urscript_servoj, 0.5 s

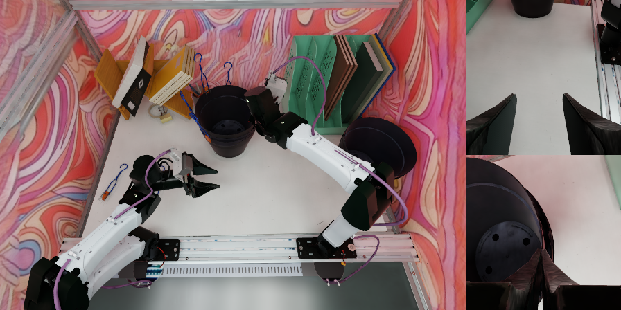R joints 39 96 87 -26 38 37, 416 -80 246, 89 -6 -44, -17 -96 -21, 1. L joints -24 49 22 24 57 1, 179 72 212, 15 -99 -2, -99 -16 2, 48. Camera -111 15 849, 50 0 -86, -1 -100 -1
servoj([0.6823, 1.6675, 1.5231, -0.4501, 0.6558, 0.6407]) # right
rq_move(253) # right
servoj([-0.4121, 0.8574, 0.3874, 0.4234, 0.9987, 0.0202]) # left
rq_move(124) # left

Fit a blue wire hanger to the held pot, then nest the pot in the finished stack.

servoj([0.6686, 1.7031, 1.5193, -0.4565, 0.6169, 0.6383]) # right
rq_move(255) # right
rq_move(123) # left
